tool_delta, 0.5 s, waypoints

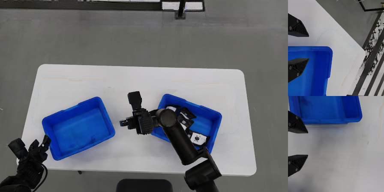R -81 1214 420, -31 90 31, 93 21 31, 46. L -486 1218 330, -15 66 74, 89 -23 39, 46. Camera 1341, 0 91 42, 100 0 0

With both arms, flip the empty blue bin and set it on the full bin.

R499493508501493501499 L502499500502496499499
